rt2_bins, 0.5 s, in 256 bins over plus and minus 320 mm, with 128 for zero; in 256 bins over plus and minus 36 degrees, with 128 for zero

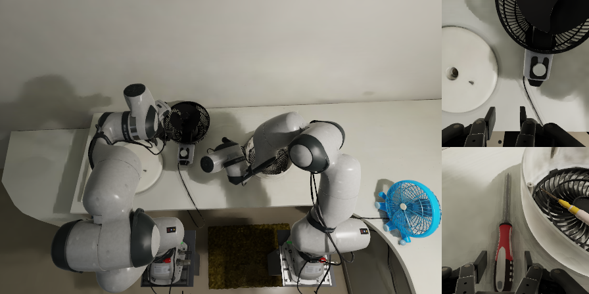R 456 -20 40, 49 -39 -78, -62 -79 0, 52. L 400 321 295, 0 -1 -100, 3 -100 1, 35. Camera -136 37 1275, 46 2 -89, 0 -100 -2

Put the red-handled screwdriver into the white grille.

0 131 126 123 128 129 128 233 128 128 128 128 128 128 156
